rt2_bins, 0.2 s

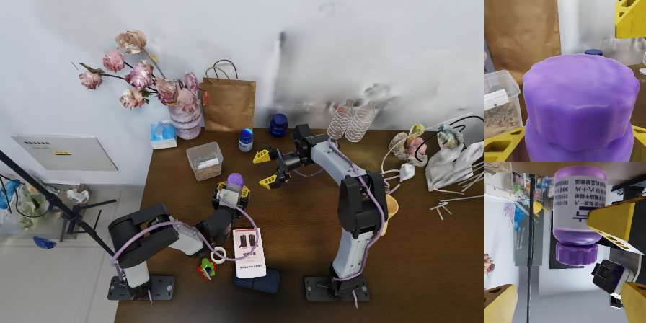R 326 -60 199, -20 94 -28, -97 -23 -9, 73. L 295 20 147, 96 -26 -7, -26 -97 -1, 58. Camera -141 16 977, 54 -2 -84, 0 -100 3

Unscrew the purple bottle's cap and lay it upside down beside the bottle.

0 126 133 126 128 130 131 60 128 128 128 127 129 128 209
